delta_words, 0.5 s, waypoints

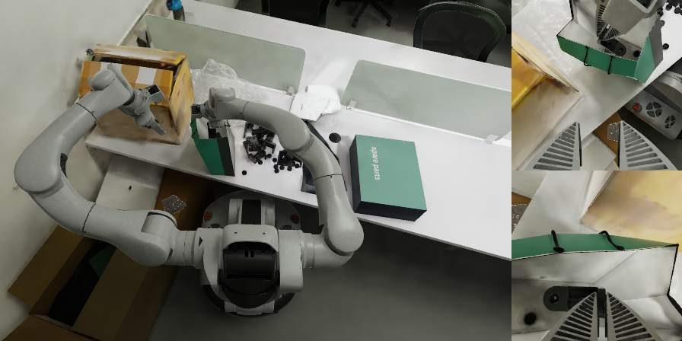R -178 1118 834, -22 91 36, -8 -39 92, 8. L -349 976 709, 13 96 23, 57 12 -81, 47. Camera 1294, 1 88 47, 100 -2 0

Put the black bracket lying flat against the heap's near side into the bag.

R left 2 down 2 away 1 ccw 1 open 17 L right 0 open 2
